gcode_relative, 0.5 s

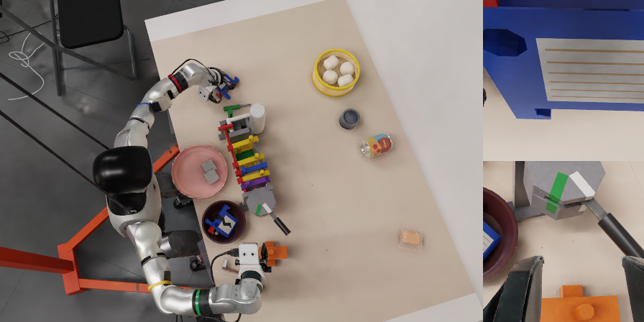R 294 -227 257, 32 71 -62, 95 -25 20, 35. L 345 416 16, 50 29 -82, -53 84 -2, 82. Camera 224 -340 1413, 7 29 -95, 97 -24 0

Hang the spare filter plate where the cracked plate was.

T1 G91 G1 X0.0 Y0.0 Z0.0 A0.0 B0.0 C0.0 S35.7
T2 G91 G1 X-0.8 Y-1.0 Z0.3 A0.0 B0.0 C-0.1 S83.2
